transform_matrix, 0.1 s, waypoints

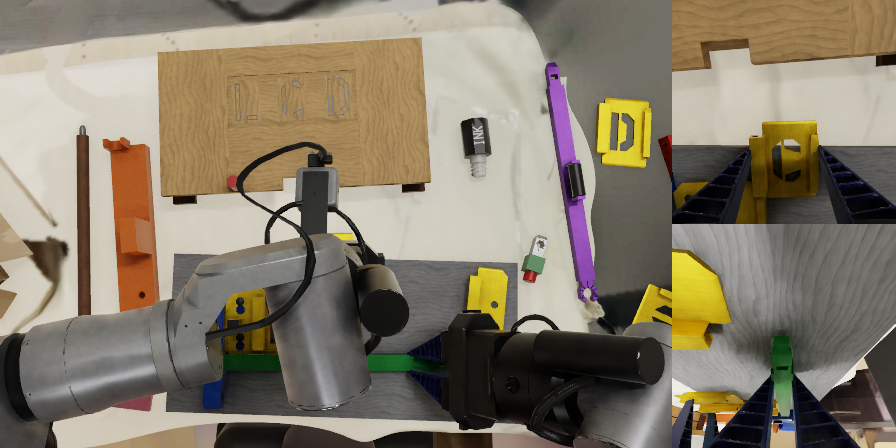R 207 -115 16, 0 46 -89, -100 0 0, 19. L 337 -6 17, 25 -5 -97, 1 -100 5, 67. Camera 304 1 749, 10 -3 -100, 0 -100 3
right matrix: 0.001 -1.000 -0.001 0.207 -0.890 -0.002 0.456 -0.115 -0.456 0.001 -0.890 0.016; gripper: 0.019
left matrix: 0.967 0.006 0.254 0.337 0.018 -0.999 -0.046 -0.006 0.254 0.049 -0.966 0.017; gripper: 0.067

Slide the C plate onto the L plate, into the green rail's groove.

right matrix: 0.009 -1.000 -0.008 0.207 -0.889 -0.012 0.457 -0.116 -0.458 0.003 -0.889 0.016; gripper: 0.000
left matrix: 0.967 0.007 0.253 0.327 0.018 -0.999 -0.041 -0.004 0.253 0.044 -0.967 0.017; gripper: 0.025
